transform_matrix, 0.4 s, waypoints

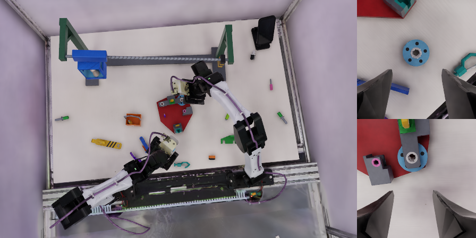R 386 -84 71, 0 50 -87, 100 -1 -1, 57. L 156 55 68, 50 -52 -70, -71 -71 2, 68. Camera 40 21 1391, 19 -3 -98, -10 -99 1
right matrix: 0.015 1.000 0.001 0.386 0.865 -0.014 0.501 -0.084 0.501 -0.006 -0.865 0.071; gripper: 0.057
left matrix: 0.506 -0.706 0.495 0.156 -0.481 -0.708 -0.517 0.055 0.716 0.023 -0.698 0.068; gripper: 0.068

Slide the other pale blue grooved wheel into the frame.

right matrix: 0.013 1.000 0.003 0.386 0.865 -0.013 0.502 -0.084 0.502 -0.004 -0.865 0.071; gripper: 0.056
left matrix: 0.506 -0.706 0.496 0.171 -0.487 -0.708 -0.511 0.038 0.712 0.017 -0.702 0.030; gripper: 0.061
